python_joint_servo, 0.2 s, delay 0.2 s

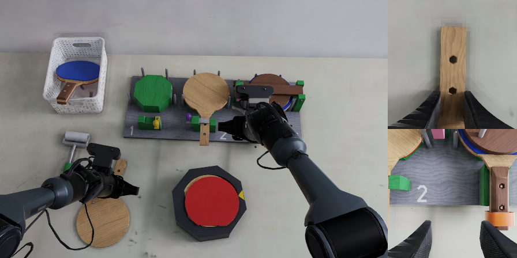R joints 22 109 -79 -11 45 28, 427 -169 127, 39 1 -92, 0 -100 -1, 45. L joints -25 107 -44 13 16 -28, 313 171 14, 32 -7 -95, -16 -99 1, 24. Camera -2 -50 946, 46 2 -89, 4 -100 0
right.servo_j([0.378, 1.906, -1.387, -0.188, 0.778, 0.487])
right.gripper.move(0.045)
left.servo_j([-0.439, 1.870, -0.764, 0.222, 0.273, -0.486])
left.gripper.move(0.024)

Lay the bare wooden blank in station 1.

right.servo_j([0.494, 1.853, -1.244, -0.294, 0.550, 0.512])
right.gripper.move(0.046)
left.servo_j([-0.421, 1.787, -0.828, 0.091, 0.403, -0.187])
left.gripper.move(0.000)
